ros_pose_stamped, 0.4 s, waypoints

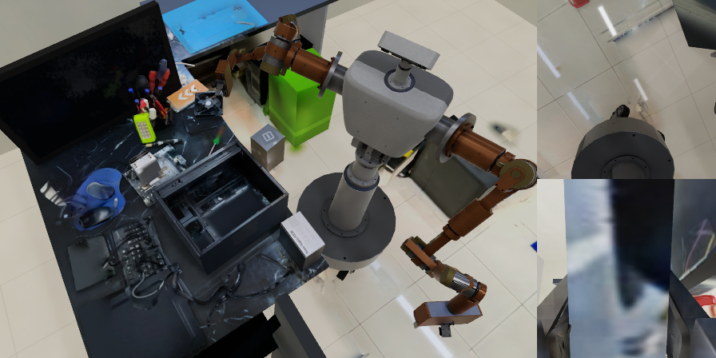R 136 -719 54, 91 42 -4, -5 1 -100, 26. L 482 463 89, 13 1 -99, 65 -76 7, 84. Base. Camera 938 176 1285, -41 -31 -86, -60 80 0
right_pose: {position: {x: 0.1358, y: -0.7188, z: 0.0541}, orientation: {x: -0.600, y: 0.400, z: -0.364, w: 0.589}}
right_gripper: {position: 0.0255}
left_pose: {position: {x: 0.4816, y: 0.4628, z: 0.0889}, orientation: {x: 0.936, y: 0.346, z: 0.063, w: 0.016}}
left_gripper: {position: 0.0840}
base: {forward: 0.0000, left: 0.0000, turn_left: 0.000}

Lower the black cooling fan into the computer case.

right_pose: {position: {x: 0.1658, y: -0.7030, z: 0.1460}, orientation: {x: -0.679, y: 0.463, z: -0.206, w: 0.531}}
right_gripper: {position: 0.0000}
left_pose: {position: {x: 0.4817, y: 0.4636, z: 0.0891}, orientation: {x: 0.935, y: 0.347, z: 0.064, w: 0.016}}
left_gripper: {position: 0.0838}
